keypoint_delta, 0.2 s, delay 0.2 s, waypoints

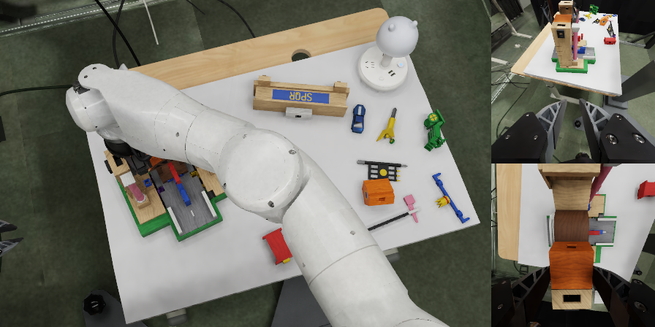R -220 1018 361, 0 100 0, 45 0 -89, 55. L -431 1008 200, 55 78 30, 48 0 -88, 21. Camera 1230, 0 95 32, 100 0 0

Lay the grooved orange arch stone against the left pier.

R500501499494500510506500489 L500500500502500496498500504
